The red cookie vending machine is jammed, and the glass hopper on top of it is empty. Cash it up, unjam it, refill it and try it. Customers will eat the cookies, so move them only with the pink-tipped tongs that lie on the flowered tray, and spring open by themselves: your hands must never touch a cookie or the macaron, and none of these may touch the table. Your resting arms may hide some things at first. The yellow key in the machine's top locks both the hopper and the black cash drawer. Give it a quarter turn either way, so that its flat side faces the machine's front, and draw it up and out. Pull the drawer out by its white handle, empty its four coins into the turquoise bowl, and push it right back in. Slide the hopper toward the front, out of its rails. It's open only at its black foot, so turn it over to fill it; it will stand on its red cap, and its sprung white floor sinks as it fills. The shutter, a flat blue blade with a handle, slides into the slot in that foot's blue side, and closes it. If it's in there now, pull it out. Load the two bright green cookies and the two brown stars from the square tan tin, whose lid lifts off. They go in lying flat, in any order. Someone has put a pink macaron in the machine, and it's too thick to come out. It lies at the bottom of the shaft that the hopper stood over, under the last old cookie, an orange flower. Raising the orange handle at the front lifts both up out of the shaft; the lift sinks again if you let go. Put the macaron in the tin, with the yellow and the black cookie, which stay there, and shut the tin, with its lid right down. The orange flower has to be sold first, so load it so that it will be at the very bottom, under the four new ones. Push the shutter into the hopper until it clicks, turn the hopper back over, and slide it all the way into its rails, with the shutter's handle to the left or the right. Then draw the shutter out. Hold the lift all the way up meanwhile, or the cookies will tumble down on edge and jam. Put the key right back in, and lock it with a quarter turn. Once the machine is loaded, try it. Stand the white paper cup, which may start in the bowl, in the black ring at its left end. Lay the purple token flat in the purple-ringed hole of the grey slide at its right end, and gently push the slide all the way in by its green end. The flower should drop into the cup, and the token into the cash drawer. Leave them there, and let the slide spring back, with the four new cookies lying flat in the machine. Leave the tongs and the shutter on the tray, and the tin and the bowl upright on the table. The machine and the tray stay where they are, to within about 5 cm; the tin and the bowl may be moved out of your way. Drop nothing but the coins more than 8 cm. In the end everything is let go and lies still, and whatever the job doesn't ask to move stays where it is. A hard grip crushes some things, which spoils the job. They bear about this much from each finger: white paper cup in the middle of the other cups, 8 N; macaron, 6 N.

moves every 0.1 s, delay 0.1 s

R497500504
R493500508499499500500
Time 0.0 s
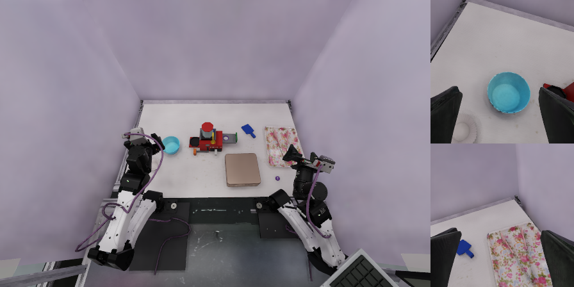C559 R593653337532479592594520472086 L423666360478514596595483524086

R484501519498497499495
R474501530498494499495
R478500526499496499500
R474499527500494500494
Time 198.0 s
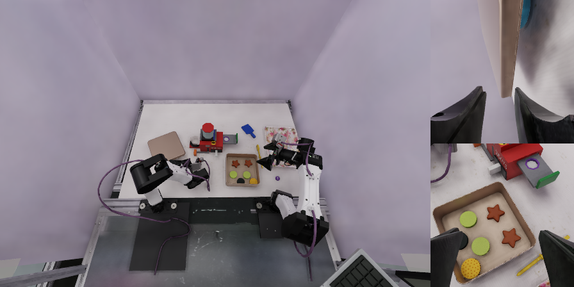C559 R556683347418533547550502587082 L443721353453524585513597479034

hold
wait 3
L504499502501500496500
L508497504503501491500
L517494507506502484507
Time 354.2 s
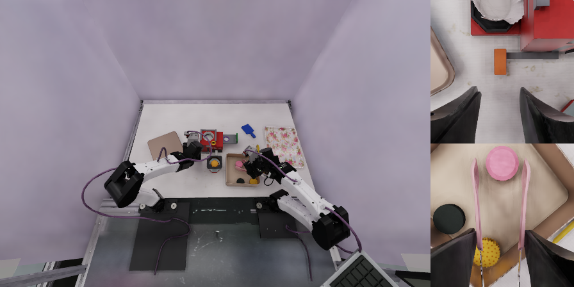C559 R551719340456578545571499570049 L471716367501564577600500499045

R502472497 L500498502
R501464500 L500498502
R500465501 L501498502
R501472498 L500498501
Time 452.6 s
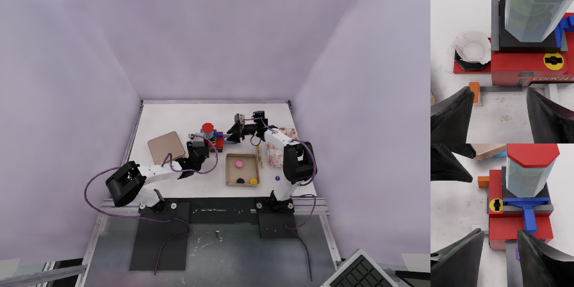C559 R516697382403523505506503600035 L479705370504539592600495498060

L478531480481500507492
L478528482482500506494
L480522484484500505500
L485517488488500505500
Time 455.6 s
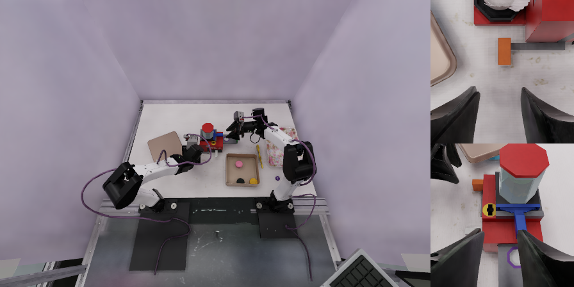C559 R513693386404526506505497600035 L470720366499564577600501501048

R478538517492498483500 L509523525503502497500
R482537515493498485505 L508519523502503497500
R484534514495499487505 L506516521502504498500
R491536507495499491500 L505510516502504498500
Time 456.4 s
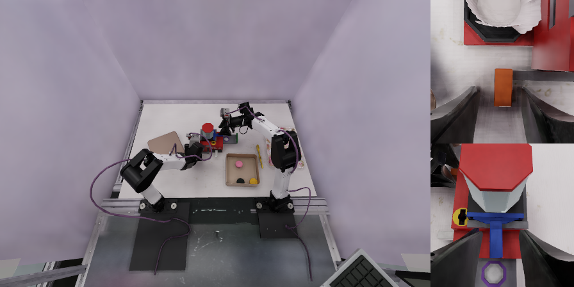C559 R505702394409541503503499600039 L470730374497564577600502502048

R499537495495499497500 L505498504501503498483
R499533495495499497500 L505497504501503498473
R499529495496499498500 L505497503501503498484
R499526494496499498487 L504497503501503498473
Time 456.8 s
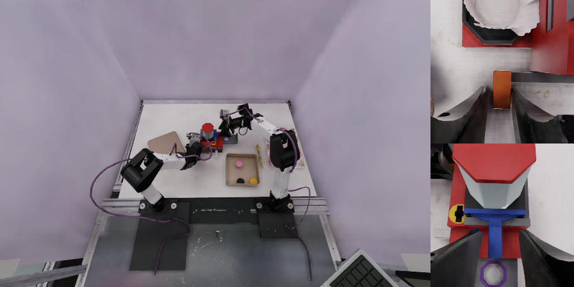C559 R505705394409541503502499600039 L471730374499564577600500501017

R499524494496499498487 L502498503501501499483
R499523494496499498490 L501498502501501500485
R499523494496499498500 L501498502501501500485
R499521495496499498500 L501498502501501500485
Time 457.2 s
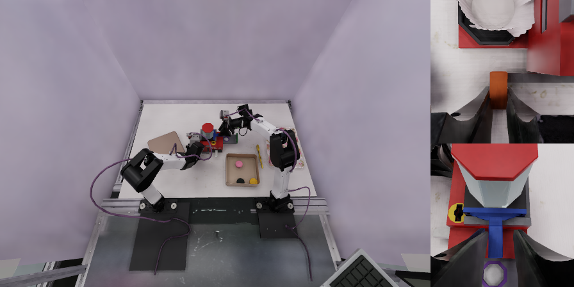C559 R505708394409542502502500600027 L471730375499564577600500500016

R500515496497500498500 L501498502
R500506499499500499486 L500493501
R501499500500500500486 L500488501
R500497501501500500476 L499483500
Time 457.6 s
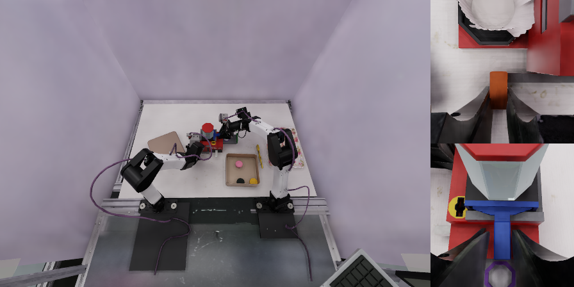C559 R505712393410543500502503600016 L471730375499564577600500500016

R500497501501500500484 L499477500
R500497501501500500485 L499472500
R500497501501500500485 L499471500
R500497501 L499475500
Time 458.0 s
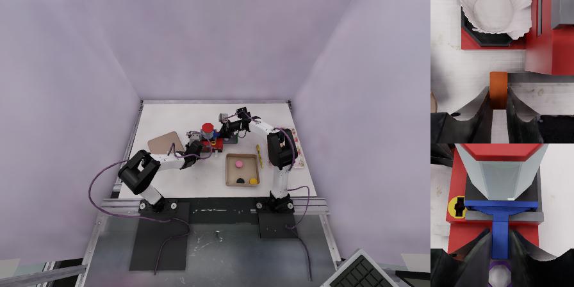C559 R505712393410543500502503600016 L471726375500564576600500500016

R500497501 L499477500
R500497501 L500479500
R500497501 L500480501
R500497501 L500480501
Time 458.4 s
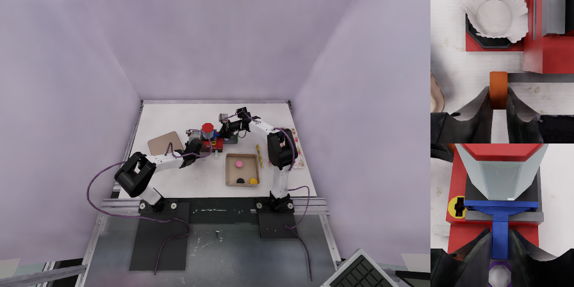C559 R505712393410543500502503600016 L471722375500564576600500500016

R500497501 L500481502
R500497501 L501481502
R500497501 L501483502
R500497501 L501485502
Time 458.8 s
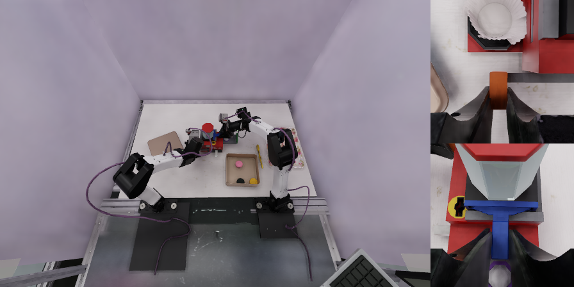C559 R505712393410543500502503600016 L471720375500565576600500500016

R500497501 L501486502
R500497501 L501487503
R500497501 L501487503
R500497501 L501489502
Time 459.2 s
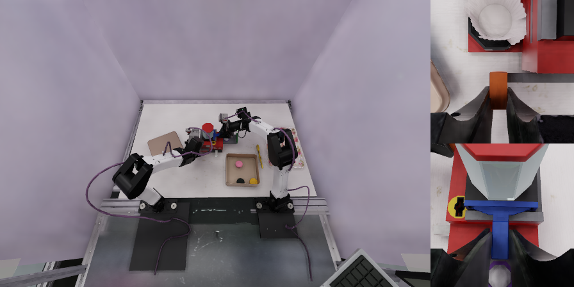C559 R505712393410543500501503600016 L471719375500565576600500500016

R500497501 L501491502
R500498501 L501493503
R500498500 L501493503
R500498500 L501493503
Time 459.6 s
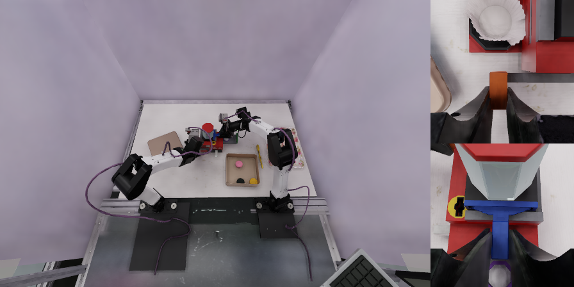C559 R505712393410544500502503600016 L471719375500565576600500500016

R500498500 L501493503
R500498500 L501494502
R500498500 L501494502
R500498500 L501494503
R500498500 L501494503
R500498500 L500494503
R500498500 L501494502
L500494503
L500494503
L500494503
L501494502
R503498499 L501495502
R506498499 L500495503
R506498499 L499495503
R508499498 L500495503
R509500497 L500495502
R512500497 L500495502
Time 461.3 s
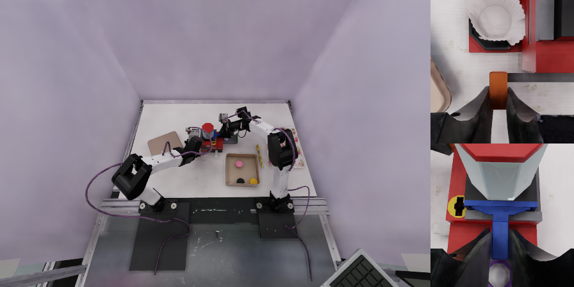C559 R506712393410544501501502600016 L471719375500565576600500500016

R511500497 L500495503
R512500497 L500495503
R513500498498500502490 L500495503
R513500498497500502490 L500495503
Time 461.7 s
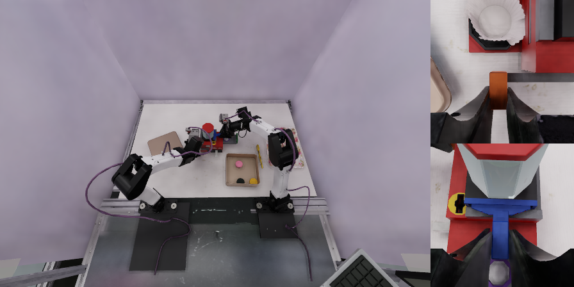C559 R506712393410545501501500600016 L471719375500565576600500500016

R512500498497500502490 L500495503
R512500498497500502490 L500496502
R511500498497500502490 L500496502
R510500498497500502490 L500496502
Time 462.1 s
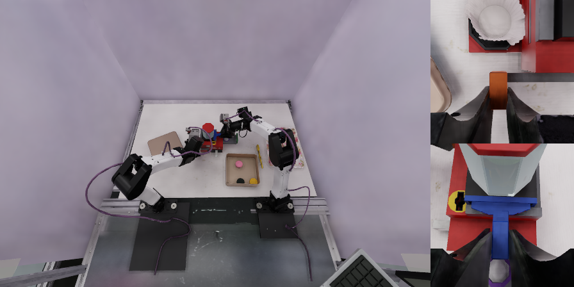C559 R507712393410544500501500600016 L471719375500566576600501499016

R508500498497500502490 L499496502
R506500498 L499496502
R502500497 L500496502
R499500497 L500496502
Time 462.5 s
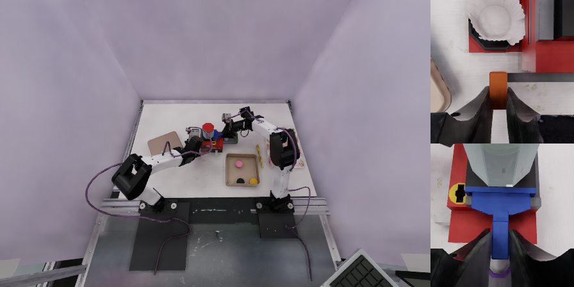C559 R510712393410544500502503600016 L471719375500566576600501499016

R498500498 L500496502
R497499498 L500496502
R497499498 L500496502
R497499498 L499496502
R497500498 L499496502
R497500498 L500496502
R497500498 L500496502
R498500499 L500496502
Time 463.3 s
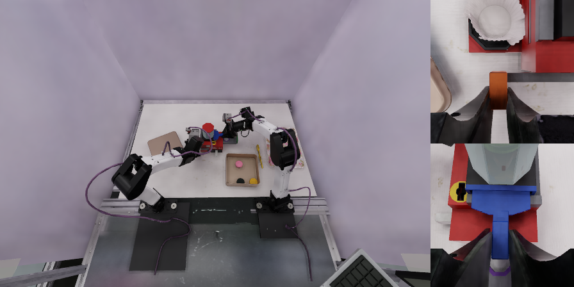C559 R510712392410543500502503600016 L471719375500566576600501499016

L499496502
L499496502
R505500499 L499496502
R511500498 L500496502
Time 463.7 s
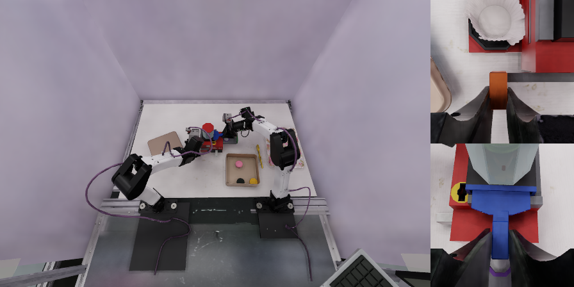C559 R510712392410543500501503600016 L471719375500566576600501499016

R520500497500499500490 L500496502
R527499497 L500496502
R532500497 L499496502
R531500496 L499496502
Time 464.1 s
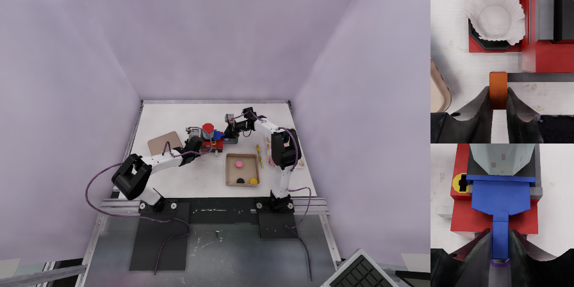C559 R515712393409542500500502600016 L471719375500566576600501499016

R525499495 L499496502
R521499495 L500496502
R517499495 L500496502
R515499495 L500496502
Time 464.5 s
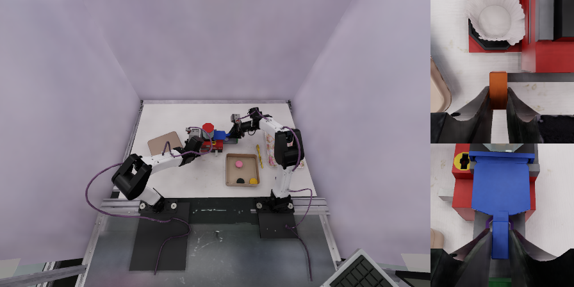C559 R522712392409541500500502600016 L471719375500566575600501499016

R515499497 L499496502
R514499498498500497490 L499496502
R514499500498501497490 L499496502
R514500501498502496490 L500496502
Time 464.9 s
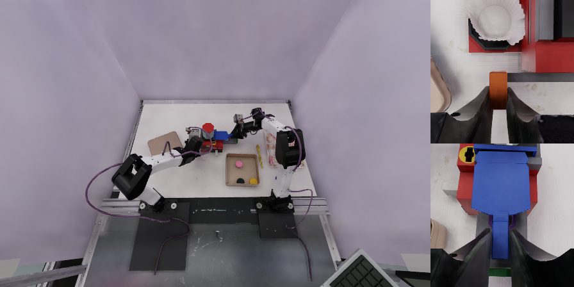C559 R524711392408540499499501600016 L471719374500566575600501499016

R512502501498502496490 L500496502
R509502500498502496490 L500496502
R507502499497501496490 L499496503
R506502499497501496490 L499496503
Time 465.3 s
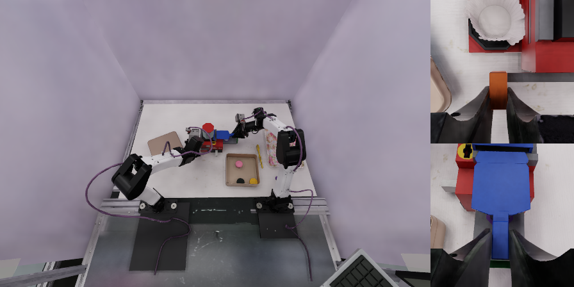C559 R526711392408540500500500600016 L471719374500566575600501499016

R506503499497501496490 L499496502
R506503499497502496490 L500496502
R506504500497502496490 L500496502
R505505500498502496490 L500496502
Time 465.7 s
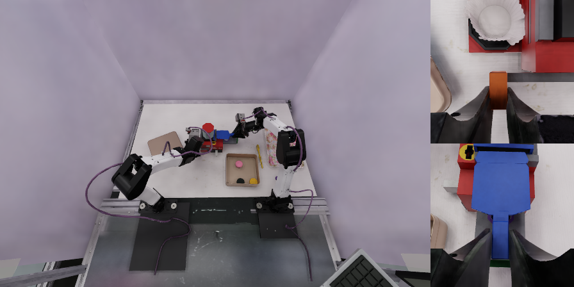C559 R526711392408540499500502600016 L471719374500566575600501499016

R504504500499501496490 L499496502
R503505501499501497490 L500496502
R502504501 L499496503
R501503501 L499496502
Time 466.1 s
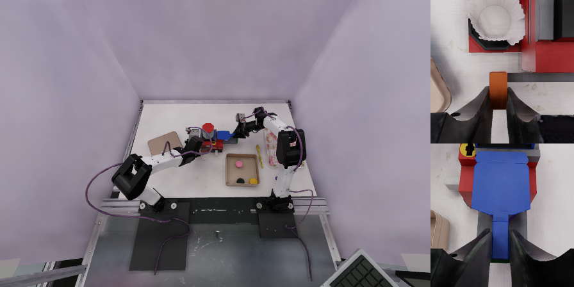C559 R527711392409542499501503600016 L471719374500566575600501499016

R501503501 L499496503
R500502501 L500496502
L500496502
L500496502
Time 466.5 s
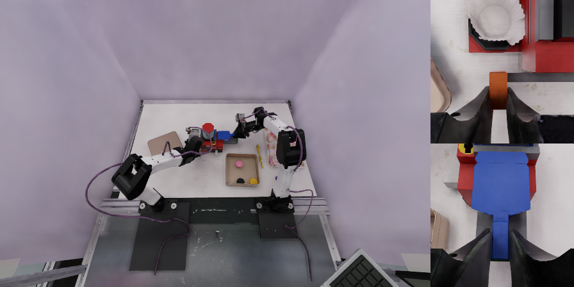C559 R527711392410543500501503600016 L471719374500566575600501499016

L499496502
L499496502
L499496503
L499496502
R500495498 L500499503503499499490
R501489496499499500490 L501502504503499499490
R511482492 L501506504503499499490
R522475488501499500490 L501510504503499499490
R535475486502502500490 L501513504503499499490
R541474484503504501490 L501517504503499499490
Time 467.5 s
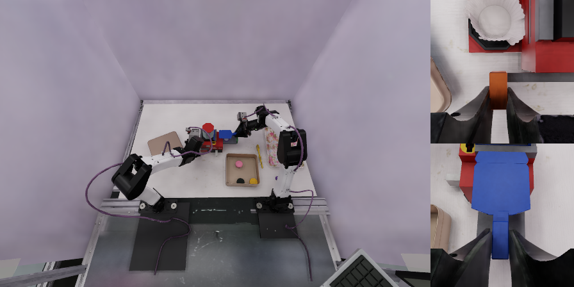C559 R533708392410544501502503600016 L471719374500566575600501499016

R531477486503503501490 L501518504503499499490
R529485485502507501490 L501521504503499499490
R529495483500512501490 L501525504503499499490
R534504482498518501490 L501529504503499499490
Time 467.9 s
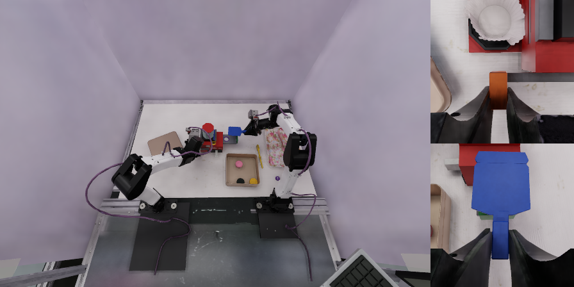C559 R545703390411544510510499599016 L471719374500565576600501499016

R537504487500522501490 L501534504503499498490
R539505493501525500490 L500537503502498498490
R539509494500526500490 L500539502501498498490
R539511494500527500490 L500538501500497498514
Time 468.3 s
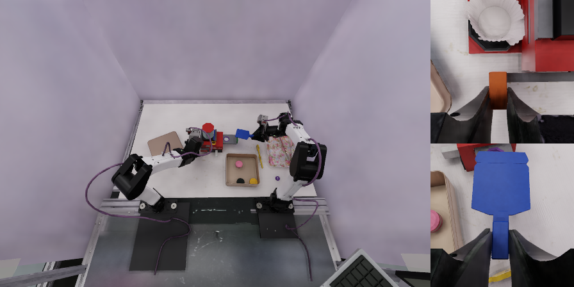C559 R557704384415544529533501594016 L471719375501564577600501497017

R540512494499527499490 L500538500499497498507
R539512495500527499490 L500538500499497498529
R539511496500527499490 L498551486490498499520
R537512495500528499490 L495556472484499500516
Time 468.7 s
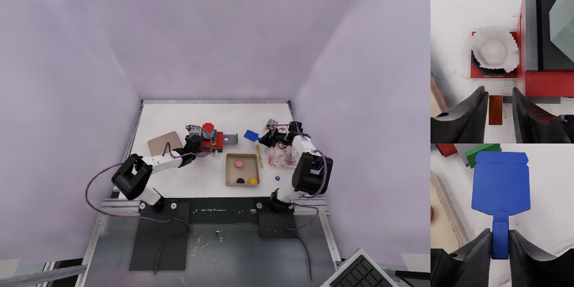C559 R569708380426545550557503582016 L472712382499550587600502500044

R537512496500528499490 L496553464481499499500
R535512497500529499490 L496545458480500499500
R534512498500529499490 L495537453480500499500
R533513498500530499490 L494534451480499500500
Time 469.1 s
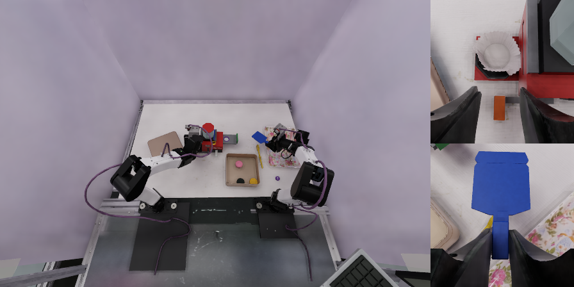C559 R580712377442546567576504564016 L472708380501549587600500499045

R532513498501530498490 L493537453479499501500
R531513499501531498490 L494545458478499502500
R530512500501531498490 L496551464478499502500
R529512501502531498490 L496556469479498502500
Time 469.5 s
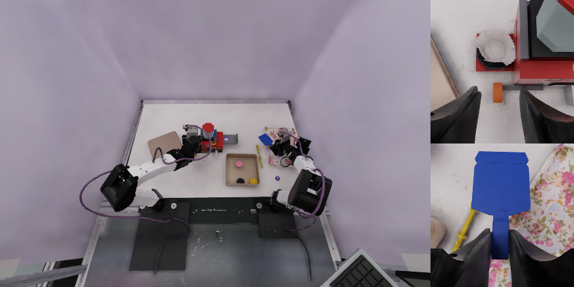C559 R587716374461549578590504542016 L472701375502548588600498498045

R529512500502532498490 L497559472479499502500
R527512500502531498490 L497559473480499502500
R526511500503530498490 L497558474480499502500
R522509502504526497490 L497558475481499502500
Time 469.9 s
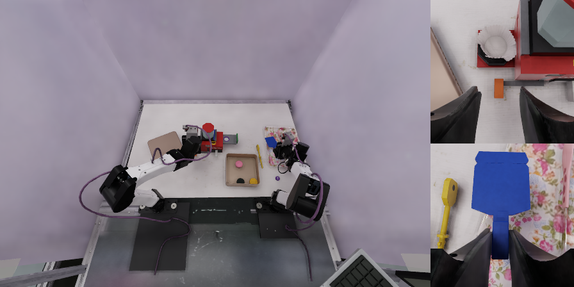C559 R594722372484552584599504516016 L472701374502549587600499499045

R517509502504523497490 L498558475481499502500
R513509503505518497490 L498556476482499501500
R511509504506514497490 L497551478483499501500
R508513504505510498490 L497539483487499500500
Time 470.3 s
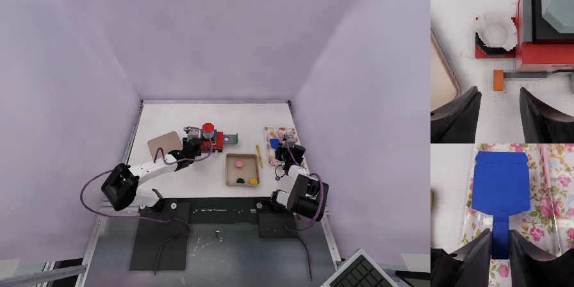C559 R597725371500551586600502499016 L471711370500558581600502499045

R504515504504506498490 L500520491493498499500
R502513504505504498490 L502506498498498498500
R501509504505503498490 L502500501
R500507504505502498490 L501498502
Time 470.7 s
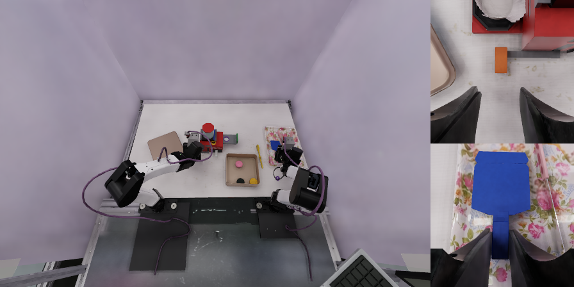C559 R598731371503552585600503495016 L471716367500564577600501500045

R500503504505502498490 L501497503
R499504502504501498490 L500497503
R498506500503501499490 L500497502
R498506500 L500498502
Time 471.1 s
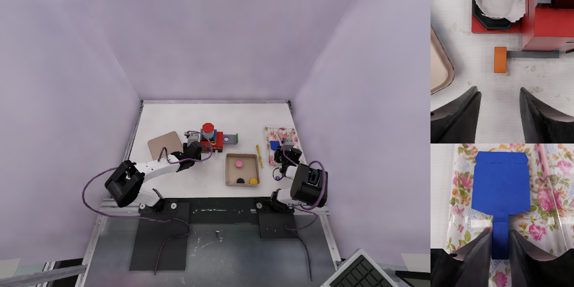C559 R599733371503551586600502495016 L471716367500564577600500500045

R498506499 L500498502
R498503499502501499490 L500497502
R499501499502502499514 L500498502
L500498502
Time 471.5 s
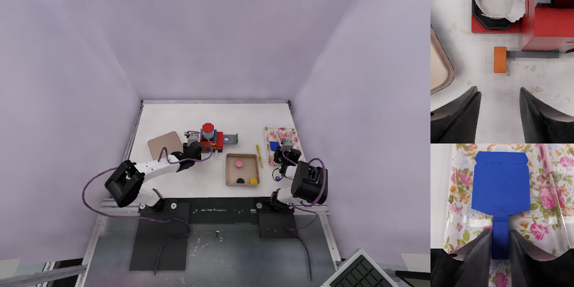C559 R598734371503552586600502495016 L471716367500564577600500500045

R499501499 L500498502
R498501499502501499491 L500498502
R498501499502501499489 L500498502
R498501499501501499492 L500499501
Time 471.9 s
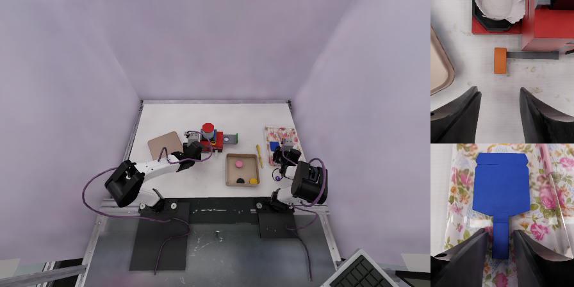C559 R598734371503551586600502495019 L471716368499563577600500501045

hold
hold
hold
R500502499500500500517
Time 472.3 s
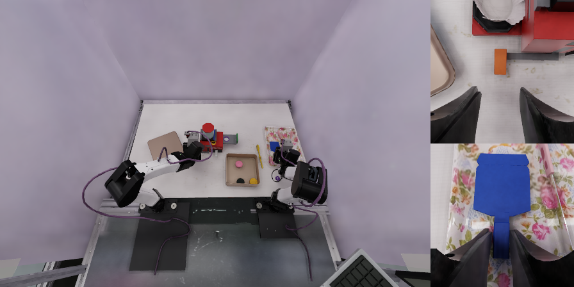C559 R598734371505550587600502494019 L471716368499563578600500500045

R500502499500500500517
R500501499500500500513
hold
hold
